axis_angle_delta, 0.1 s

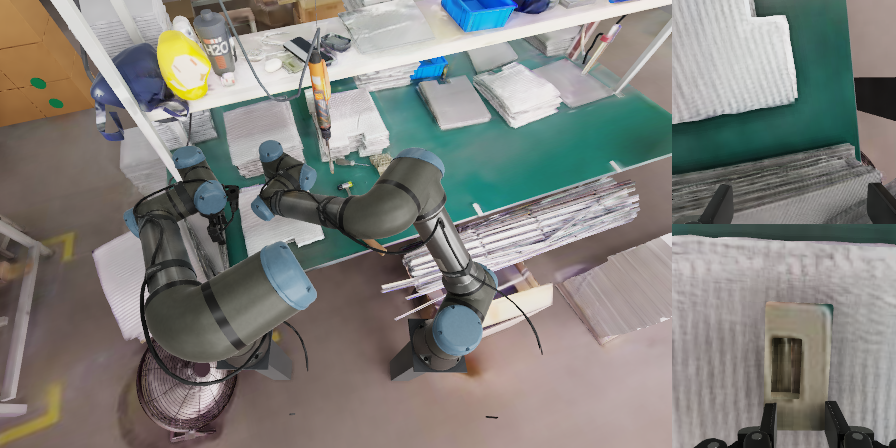R 500 228 58, 0 0 -100, -94 -35 0, 34. L 309 389 175, -18 -3 -98, -96 -20 18, 87. Camera -192 -1 1055, 52 2 -85, 1 -100 -1

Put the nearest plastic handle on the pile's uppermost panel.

right position: 0.0 0.0 -1.2; rotation: -0.41 0.63 0.66 0.1; gripper: 0.0
left position: 0.0 0.0 0.0; rotation: 0.30 0.66 -0.68 0.1; gripper: 8.7
